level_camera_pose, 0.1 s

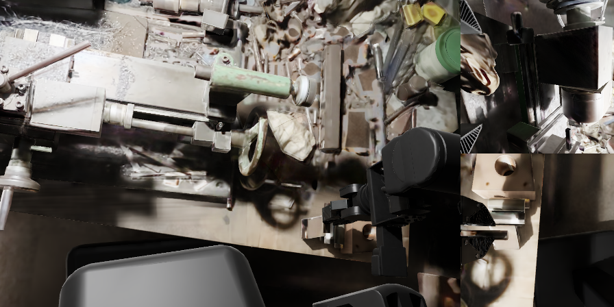R 348 778 24, -2 99 -16, -100 -1 6, 14. L -439 618 80, 29 59 76, 94 -1 -34, 108. Camera 858, 18 97 19, 98 -18 0
R587694256498599484400499506014 L390654270529559576594499466108

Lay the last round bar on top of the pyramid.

R596694252499598482400501507000
